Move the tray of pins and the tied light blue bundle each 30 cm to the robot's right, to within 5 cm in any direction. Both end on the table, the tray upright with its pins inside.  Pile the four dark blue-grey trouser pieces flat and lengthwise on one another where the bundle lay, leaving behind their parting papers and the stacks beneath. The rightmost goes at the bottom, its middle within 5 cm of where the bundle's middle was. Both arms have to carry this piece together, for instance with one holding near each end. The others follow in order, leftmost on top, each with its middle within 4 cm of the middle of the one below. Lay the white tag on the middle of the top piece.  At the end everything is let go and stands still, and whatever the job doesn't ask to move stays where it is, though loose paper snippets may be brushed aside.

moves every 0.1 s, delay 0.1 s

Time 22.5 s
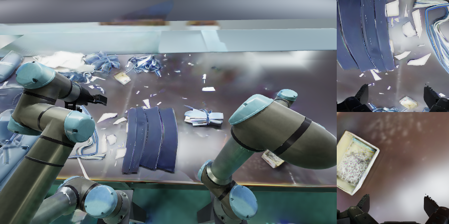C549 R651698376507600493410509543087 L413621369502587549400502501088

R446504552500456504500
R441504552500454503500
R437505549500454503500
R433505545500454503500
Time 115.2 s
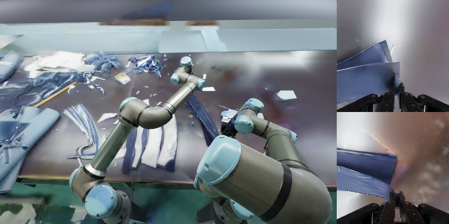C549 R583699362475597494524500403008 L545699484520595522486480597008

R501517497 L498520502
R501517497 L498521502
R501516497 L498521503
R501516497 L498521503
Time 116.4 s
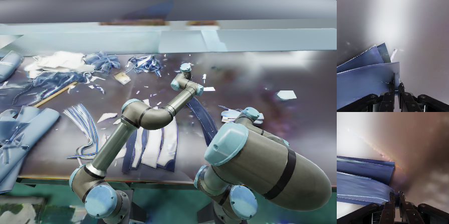C549 R584713360475597494524500403008 L545712486520595523486480597008

R500507499 L499512501
R500506499 L499510501
R500506499 L498509501
R501506498 L498509501
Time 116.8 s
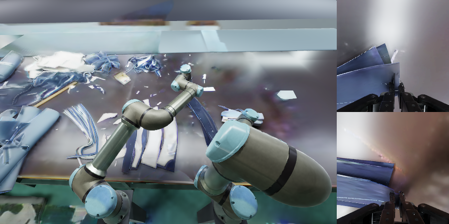C549 R584715360475597494524500403008 L545714486520595523486480597008

R501505499 L498510500
R501504499 L498510500
R500504499 L498509500
R500504499 L498508501
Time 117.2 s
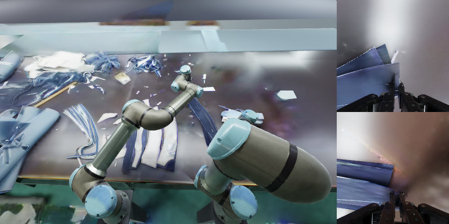C549 R584717359475597494524500403008 L545716486520595523486480597008

R500503499 L498508501
R501503499 L498508501
R500503499 L498507500
R501503499 L498507500
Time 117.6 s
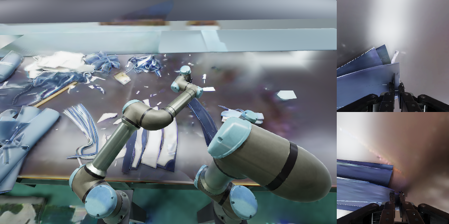C549 R584718359475597494524500403008 L545717486520595523486480597008

R500503499 L498508500
R500503499 L498507501
R500503499 L498508501
R500503499 L498507501
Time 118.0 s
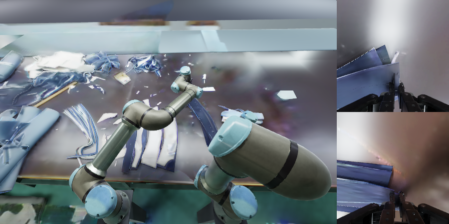C549 R584719359475597494524500403008 L545718487520595523486480597008

R501503499 L498507500
R501503499 L498507500
R501502499 L498507500
L498504501
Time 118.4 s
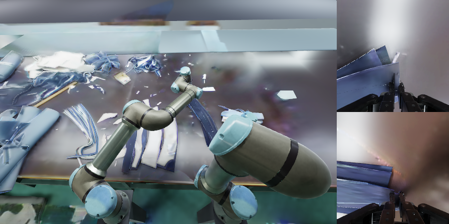C549 R584720359475597494524500403008 L545719487520595523486480597008

L498504500
L498505500
L498505500
L499502501
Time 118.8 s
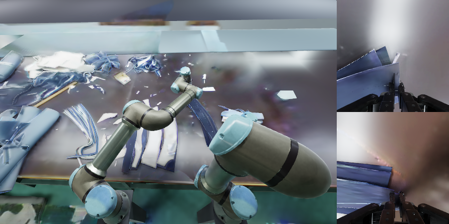C549 R584720359475597494524500403008 L545720487520595523486480597008

L499502500
hold
hold
hold
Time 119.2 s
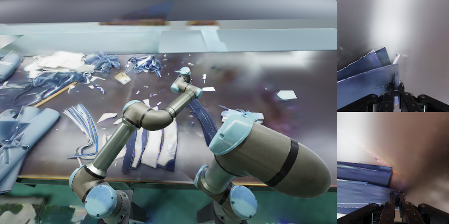C549 R584720359475597494524500403008 L544720487519596522486480597008

hold
hold
R500500500500499500523 L500500500501500500523
R500500500500499500523 L500500500501500500523
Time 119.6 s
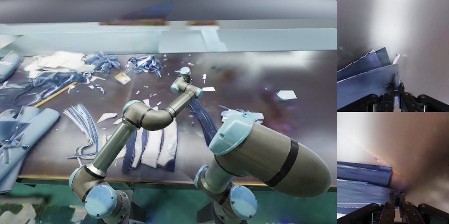C549 R584720359475597494524500403008 L545720487520595522486480597008

R500500500500499500523 L500499500500500500523
R499500501500500500510 L502495500500500499511
L501498500
L499504499
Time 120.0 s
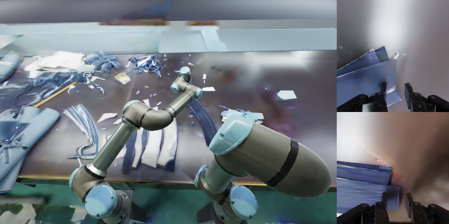C549 R584720359475597494524500403031 L545720487520595523486480597031

L500497501
L500497501
hold
hold
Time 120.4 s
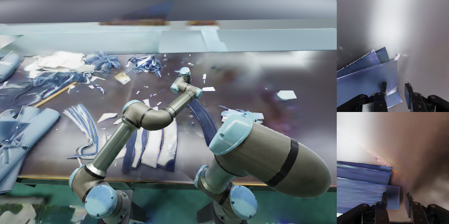C549 R584720359475597494524500403031 L545720487520595523486480597031

hold
R500494500 L500495500
R500488500 L500489500
R500483499 L500483500
R500483500 L500482500
